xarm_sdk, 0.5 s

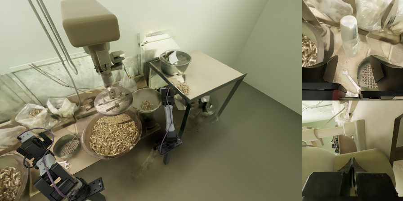R 449 -334 96, 38 91 -16, -14 -12 -98, 0. L 354 498 200, 86 42 -29, 44 -90 0, 87. Camera -324 30 999, 61 -34 -72, -48 -88 0
right.set_servo_cartesian([449.3, -333.9, 95.7, -99.4, 4.5, -23.4])
right.set_gripper_position(0)
left.set_servo_cartesian([354.1, 498.0, 200.1, -179.8, -72.9, 26.1])
left.set_gripper_position(850)

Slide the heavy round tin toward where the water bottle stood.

right.set_servo_cartesian([409.6, -307.3, 92.5, -102.3, 11.4, -21.7])
left.set_servo_cartesian([354.1, 498.1, 200.1, -179.8, -72.9, 26.0])
